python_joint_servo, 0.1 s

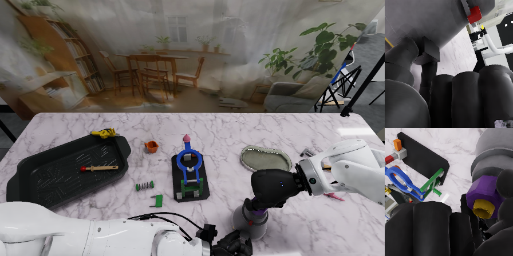R joints -24 -16 -4 -103 -94 -34 -44, 341 -197 149, 1 0 -100, -12 -99 0, 40, tips -24 -122 189, -8 -178 199, -24 -135 99, -2 -129 88, 10 -129 84. L joints 44 -71 20 -83 157 14 8, 277 -166 28, 74 -45 -50, -52 -86 0, 15, tips -8 143 195, 2 160 183, -23 135 90, -9 132 79, 7 126 76. Camera 96 -11 705, 68 0 -73, 0 -100 1
right.servo_j([-0.426, -0.285, -0.074, -1.799, -1.641, -0.594, -0.764])
right.gripper.move(0.040)
right.move_thumb(-0.024, -0.122, 0.189)
right.move_index(-0.008, -0.178, 0.199)
right.move_middle(-0.024, -0.135, 0.099)
right.move_ring(-0.002, -0.129, 0.088)
right.move_little(0.010, -0.129, 0.084)
left.servo_j([0.772, -1.238, 0.348, -1.442, 2.732, 0.241, 0.140])
left.gripper.move(0.015)
left.move_thumb(-0.008, 0.143, 0.195)
left.move_index(0.002, 0.160, 0.183)
left.move_middle(-0.023, 0.135, 0.090)
left.move_ring(-0.009, 0.132, 0.079)
left.move_little(0.007, 0.126, 0.076)

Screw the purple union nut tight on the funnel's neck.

right.servo_j([-0.467, -0.213, -0.069, -1.895, -1.499, -0.520, -0.574])
right.gripper.move(0.025)
left.servo_j([0.773, -1.237, 0.350, -1.443, 2.730, 0.236, 0.141])
left.gripper.move(0.001)
left.move_thumb(-0.009, 0.144, 0.195)
